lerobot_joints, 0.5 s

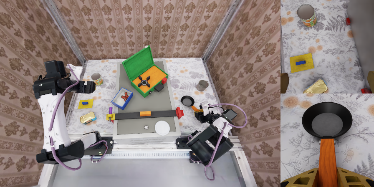R joints -55 60 21 -36 -47 -70, 197 -370 54, 70 28 -66, 38 -92 1, 19. L joints 11 67 89 -78 13 17, 259 330 304, 57 -8 -82, -13 -99 1, 93. Camera -108 3 845, 50 3 -87, 0 -100 -3
{"right_j1.pos": -55.2, "right_j2.pos": 59.7, "right_j3.pos": 21.5, "right_j4.pos": -35.9, "right_j5.pos": -46.9, "right_j6.pos": -69.6, "right_grip.pos": 21, "left_j1.pos": 10.6, "left_j2.pos": 67.4, "left_j3.pos": 89.4, "left_j4.pos": -78.1, "left_j5.pos": 12.9, "left_j6.pos": 17.4, "left_grip.pos": 100}

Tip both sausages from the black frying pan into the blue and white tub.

{"right_j1.pos": -33.5, "right_j2.pos": 63.4, "right_j3.pos": 35.7, "right_j4.pos": -47.5, "right_j5.pos": -17.0, "right_j6.pos": -47.9, "right_grip.pos": 0, "left_j1.pos": 10.6, "left_j2.pos": 67.4, "left_j3.pos": 89.4, "left_j4.pos": -78.1, "left_j5.pos": 12.9, "left_j6.pos": 17.4, "left_grip.pos": 100}
